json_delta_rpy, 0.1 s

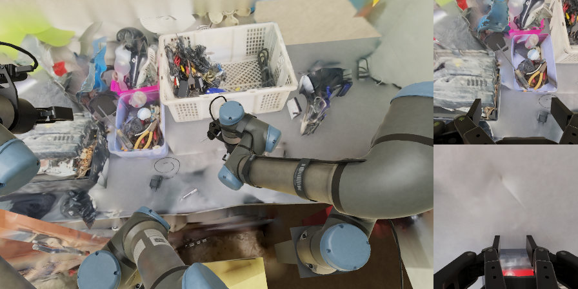R 373 -92 16, -6 -8 -99, 77 -63 0, 36. L 368 392 412, 46 0 -89, 2 -100 2, 87. Camera 5 3 952, 42 -2 -91, -10 -99 -2

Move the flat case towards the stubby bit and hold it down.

{"right": {"position": {"x": -0.6, "y": -0.4, "z": 0.2}}}
